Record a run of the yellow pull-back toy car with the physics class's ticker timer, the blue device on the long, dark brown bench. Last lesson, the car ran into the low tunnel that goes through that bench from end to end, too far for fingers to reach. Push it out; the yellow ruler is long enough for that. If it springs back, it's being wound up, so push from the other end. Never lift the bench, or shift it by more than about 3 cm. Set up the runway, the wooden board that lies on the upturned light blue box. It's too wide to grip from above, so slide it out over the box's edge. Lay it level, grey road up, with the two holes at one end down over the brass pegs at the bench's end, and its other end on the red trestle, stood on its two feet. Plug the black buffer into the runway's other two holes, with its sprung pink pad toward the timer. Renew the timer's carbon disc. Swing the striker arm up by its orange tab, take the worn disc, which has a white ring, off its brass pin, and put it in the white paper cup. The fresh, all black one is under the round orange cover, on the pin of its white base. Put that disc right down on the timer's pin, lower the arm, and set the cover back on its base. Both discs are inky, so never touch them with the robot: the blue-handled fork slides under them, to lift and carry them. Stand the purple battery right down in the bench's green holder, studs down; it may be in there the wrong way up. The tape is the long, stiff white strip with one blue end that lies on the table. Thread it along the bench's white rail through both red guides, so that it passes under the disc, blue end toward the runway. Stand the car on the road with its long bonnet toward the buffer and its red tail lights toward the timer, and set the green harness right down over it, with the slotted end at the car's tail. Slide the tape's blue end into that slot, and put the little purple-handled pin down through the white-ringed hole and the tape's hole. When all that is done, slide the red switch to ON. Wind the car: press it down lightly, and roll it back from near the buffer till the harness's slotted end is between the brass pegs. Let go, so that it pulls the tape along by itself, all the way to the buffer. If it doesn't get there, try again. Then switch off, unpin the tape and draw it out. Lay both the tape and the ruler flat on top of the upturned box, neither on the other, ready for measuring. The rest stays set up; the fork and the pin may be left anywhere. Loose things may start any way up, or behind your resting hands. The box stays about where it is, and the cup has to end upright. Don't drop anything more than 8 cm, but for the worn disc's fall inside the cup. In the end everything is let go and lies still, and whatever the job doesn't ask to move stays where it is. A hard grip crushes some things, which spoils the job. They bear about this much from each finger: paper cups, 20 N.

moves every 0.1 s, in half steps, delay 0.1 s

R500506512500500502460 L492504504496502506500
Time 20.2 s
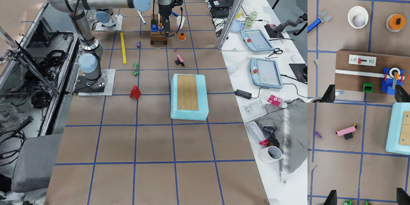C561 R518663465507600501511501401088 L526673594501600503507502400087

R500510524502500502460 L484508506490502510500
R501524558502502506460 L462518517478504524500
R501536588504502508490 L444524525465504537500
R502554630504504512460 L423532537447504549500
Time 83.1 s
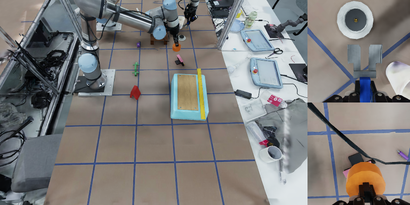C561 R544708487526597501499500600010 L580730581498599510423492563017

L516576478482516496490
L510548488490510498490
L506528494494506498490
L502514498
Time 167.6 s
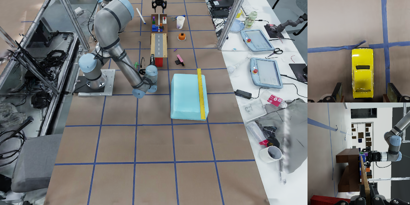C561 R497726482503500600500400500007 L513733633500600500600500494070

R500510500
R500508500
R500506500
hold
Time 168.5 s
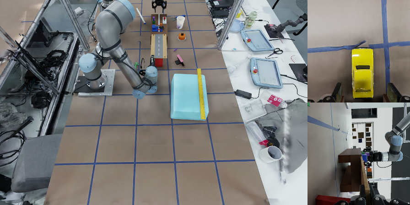C561 R497728482503500600500400500007 L513733633500600500600500494070

R502498500498500500518
R500498500498500500518
R500498500500500498518
R500498494500500498511
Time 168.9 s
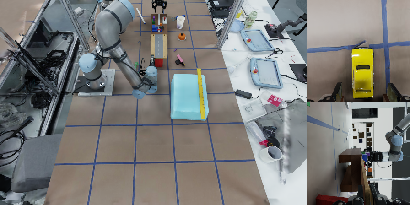C561 R497728482503500600500400501019 L513733633500600500600500494070

R500500486
R500500468
R499500452
R499500440
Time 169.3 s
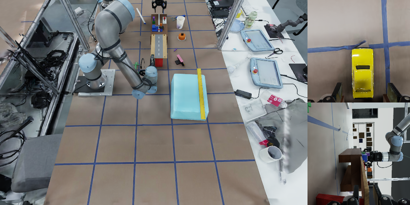C561 R497728481503501600499400501025 L513733633500600500600500494070

R499500432
R499500438
R497500448
R497502464
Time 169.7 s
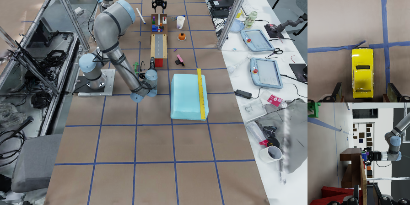C561 R497728473503501600499400501025 L513733633500600500600500494070

R498502478
R500502486
R500502492
R500502496
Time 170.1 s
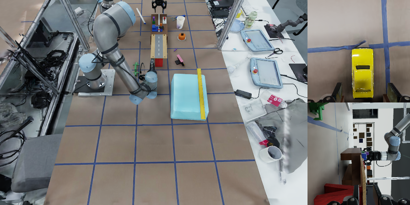C561 R497728470503501600499400501025 L513733633500600500600500494070

hold
hold
hold
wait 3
R500486502500500500534
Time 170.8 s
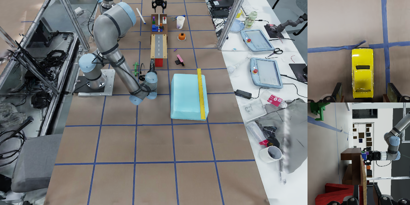C561 R496728470503500600499400500025 L513733633500600500600500494070

R500472504498498500534
R500438506496494500534
R498406508492492498534
R496384516484482496524
